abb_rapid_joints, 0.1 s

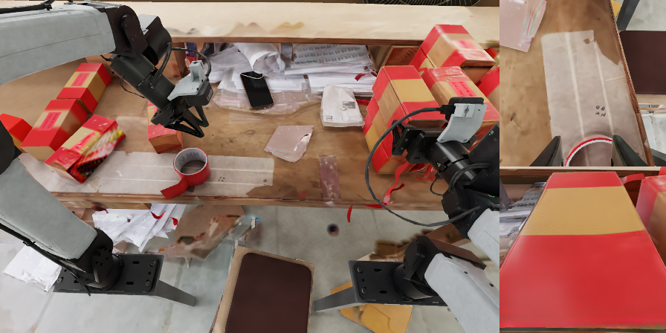R joints -19 41 11 16 -21 -5, 291 -349 169, 97 4 -23, 4 -100 -1, 90. L joints -15 97 80 -70 38 83, 278 126 170, -12 -60 -79, -99 17 2, 30. Camera -82 1 553, 56 3 -83, 3 -100 -1
T_ROB_R: MoveAbsJ [-19.3,41.5,10.8,16.3,-21.0,-5.0], vmax, fine, tool0;
T_ROB_R: g_MoveTo 90.3;
T_ROB_L: MoveAbsJ [-15.5,96.9,80.3,-69.9,37.7,82.7], vmax, fine, tool0;
T_ROB_L: g_MoveTo 29.9;

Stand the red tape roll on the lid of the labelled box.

T_ROB_R: MoveAbsJ [-23.1,30.3,13.0,2.3,-24.8,-6.0], vmax, fine, tool0;
T_ROB_R: g_MoveTo 90.7;
T_ROB_L: MoveAbsJ [-12.6,94.1,78.5,-70.3,37.3,81.4], vmax, fine, tool0;
T_ROB_L: g_MoveTo 30.2;
